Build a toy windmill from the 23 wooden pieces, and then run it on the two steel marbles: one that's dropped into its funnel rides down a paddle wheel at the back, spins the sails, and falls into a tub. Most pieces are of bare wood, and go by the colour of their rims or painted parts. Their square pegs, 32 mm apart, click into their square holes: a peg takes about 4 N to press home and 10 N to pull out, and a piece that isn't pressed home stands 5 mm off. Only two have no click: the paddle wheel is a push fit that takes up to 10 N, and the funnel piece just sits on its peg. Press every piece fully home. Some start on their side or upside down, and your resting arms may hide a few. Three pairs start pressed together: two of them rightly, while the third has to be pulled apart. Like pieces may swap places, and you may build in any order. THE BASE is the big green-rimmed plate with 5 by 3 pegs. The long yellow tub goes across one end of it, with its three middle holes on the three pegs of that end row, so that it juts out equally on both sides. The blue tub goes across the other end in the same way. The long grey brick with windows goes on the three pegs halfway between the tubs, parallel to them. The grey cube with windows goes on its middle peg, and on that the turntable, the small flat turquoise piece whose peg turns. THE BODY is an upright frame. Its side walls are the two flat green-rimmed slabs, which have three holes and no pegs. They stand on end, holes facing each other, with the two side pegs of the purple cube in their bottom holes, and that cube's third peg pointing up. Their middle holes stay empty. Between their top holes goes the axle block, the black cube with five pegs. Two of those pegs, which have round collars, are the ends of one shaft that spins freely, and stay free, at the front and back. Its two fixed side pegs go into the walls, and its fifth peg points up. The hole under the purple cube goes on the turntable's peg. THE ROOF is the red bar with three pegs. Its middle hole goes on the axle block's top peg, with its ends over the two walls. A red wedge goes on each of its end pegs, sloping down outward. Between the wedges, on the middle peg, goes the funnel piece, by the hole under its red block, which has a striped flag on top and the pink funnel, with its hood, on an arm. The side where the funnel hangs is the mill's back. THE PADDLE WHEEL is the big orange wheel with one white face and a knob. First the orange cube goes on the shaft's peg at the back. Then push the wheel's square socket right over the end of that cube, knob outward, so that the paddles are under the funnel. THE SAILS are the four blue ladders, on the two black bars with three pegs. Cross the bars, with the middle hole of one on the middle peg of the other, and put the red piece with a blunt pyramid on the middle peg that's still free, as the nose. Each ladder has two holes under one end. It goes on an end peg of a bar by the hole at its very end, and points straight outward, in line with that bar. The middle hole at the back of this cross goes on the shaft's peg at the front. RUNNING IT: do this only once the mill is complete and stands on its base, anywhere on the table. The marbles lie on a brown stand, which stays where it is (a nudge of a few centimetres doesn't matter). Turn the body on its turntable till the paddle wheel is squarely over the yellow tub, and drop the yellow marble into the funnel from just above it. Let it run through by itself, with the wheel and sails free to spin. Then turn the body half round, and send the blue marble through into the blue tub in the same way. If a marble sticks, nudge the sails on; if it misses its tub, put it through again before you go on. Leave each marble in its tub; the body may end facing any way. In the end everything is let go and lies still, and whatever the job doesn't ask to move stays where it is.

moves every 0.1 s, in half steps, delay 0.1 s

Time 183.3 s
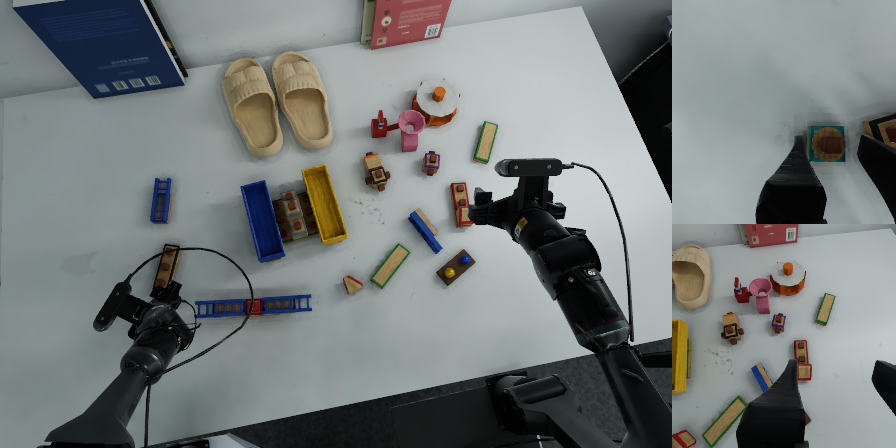C573 R568681317498573568600501501067 L409731277455586524545498589044

L500508497496498499481
L500508497497500500488
L500508497497498500488
L501508496497498500488
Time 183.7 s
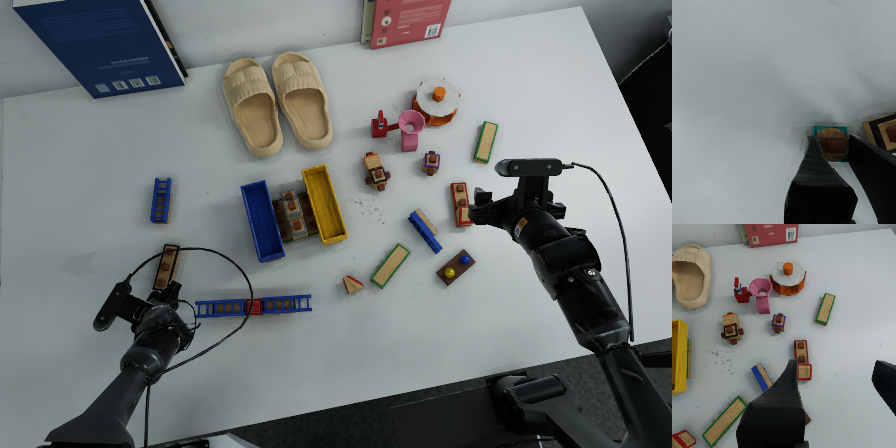C573 R568681317498573568600501501067 L409731277455586525545498589030

L500488497
L500470497
L498454496
L499442499
L499454501
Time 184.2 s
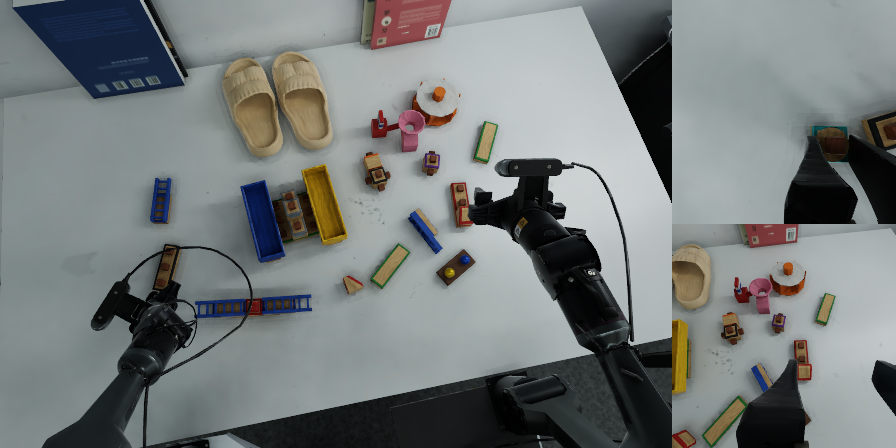C573 R568681317498573568600501501067 L409730276456587522545500589030

L499470501
L499482501
L499484501
L499484504
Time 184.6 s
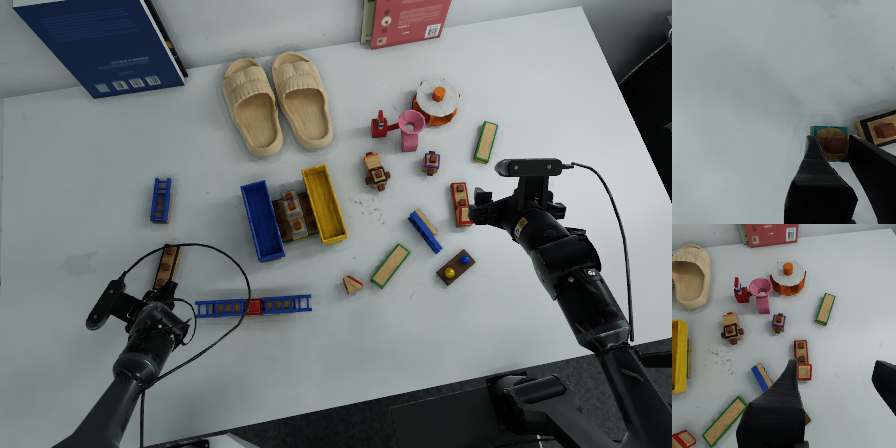C573 R568681317498573568600501501067 L409726275456587522545501589030

L499484504
L500488503
L500492503
hold
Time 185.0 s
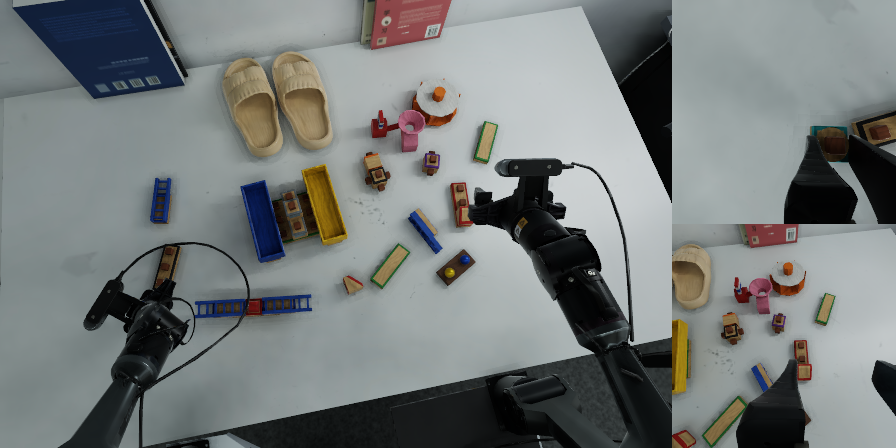C573 R568681317498573568600501501067 L409724276455586523544500590030

hold
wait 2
L514488524503506500490
L527478550503514500490
L536470567504518501490
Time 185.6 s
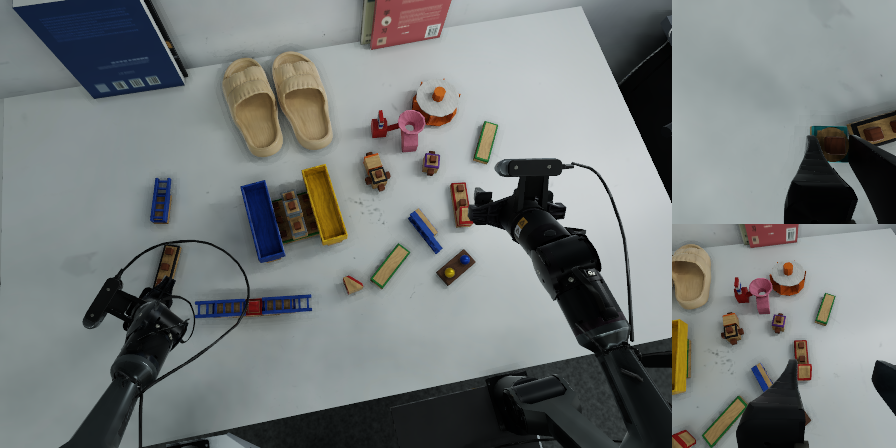C573 R568681317498573568600501501067 L409722278455586524545498589030

L543474568503522500490
L546478565501522501490
L547480561501522501490
L552480562500522500490
